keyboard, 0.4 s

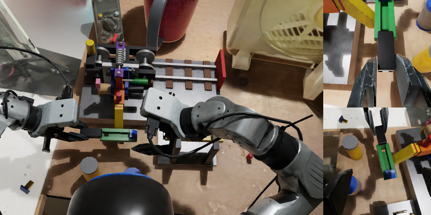R 10 572 254, -75 64 14, 18 -1 98, 81. L -110 642 269, 75 66 6, 3 5 -100, 18. Camera 716, 8 88 47, 100 -9 0

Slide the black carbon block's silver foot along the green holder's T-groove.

L> d1 f1 w2 x18
